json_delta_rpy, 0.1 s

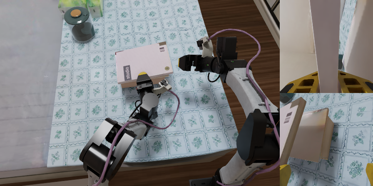R 485 -186 181, 61 47 -63, 22 -87 -43, 94. L 451 14 164, 100 4 -3, -2 -15 -99, 14. Camera 15 55 874, 45 -2 -89, -10 -99 -2

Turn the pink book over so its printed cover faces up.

{"right": {"grip": 1.00}, "left": {"position": {"x": -0.2, "y": 0.4, "z": -4.1}, "rotation": {"roll": 1.2, "pitch": 0.3, "yaw": 0.0}, "grip": 0.00}}
